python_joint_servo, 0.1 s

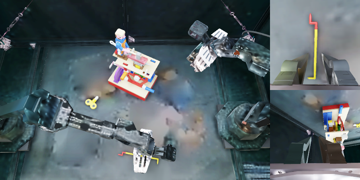R joints -41 -35 41 1 45 -1, 193 -235 231, 40 48 -78, -78 62 -1, 17. L joints -13 47 -27 0 70 -3, -116 -55 12, 0 -1 -100, 98 -18 0, 29. Camera -313 -21 961, 45 -1 -89, -1 -100 1
right.servo_j([-0.711, -0.602, 0.708, 0.013, 0.783, -0.024])
right.gripper.move(0.017)
left.servo_j([-0.221, 0.813, -0.479, 0.000, 1.225, -0.056])
left.gripper.move(0.029)

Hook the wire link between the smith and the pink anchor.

left.servo_j([-0.221, 0.815, -0.481, 0.000, 1.227, -0.056])
left.gripper.move(0.025)
